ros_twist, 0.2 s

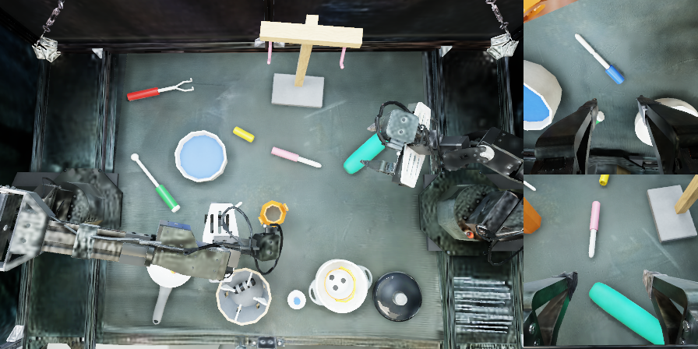R 135 -207 163, 16 62 -76, 97 -25 0, 64. L -44 110 104, 15 13 -98, -99 2 -15, 39. Camera -3 -5 843, 11 3 -99, 1 -100 -3

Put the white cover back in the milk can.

right_twist: {linear: {x: 0.000, y: 0.000, z: 0.000}, angular: {x: 0.00, y: 0.00, z: 0.00}}
right_gripper: {position: 0.065}
left_twist: {linear: {x: -0.056, y: -0.097, z: 0.017}, angular: {x: -0.16, y: -0.03, z: 0.70}}
left_gripper: {position: 0.038}
